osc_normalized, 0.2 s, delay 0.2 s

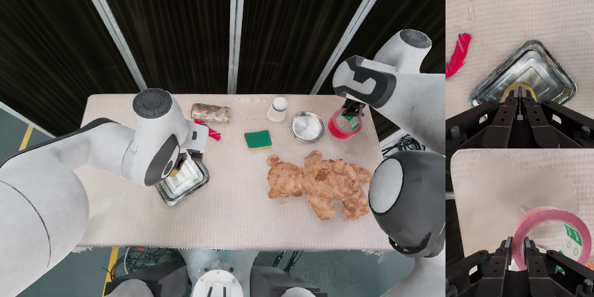R 642 -432 106, 3 0 -100, -100 0 -3, 14. L 430 116 154, 5 0 -100, -100 9 -5, 1. Camera 188 -22 846, 36 2 -93, 4 -100 -1

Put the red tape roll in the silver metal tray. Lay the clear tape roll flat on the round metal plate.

[0.000, 0.000, 0.000, 0.000, 0.000, 0.000, 1.00, -0.042, 0.132, -0.038, 0.002, 0.016, -0.001, -0.05]
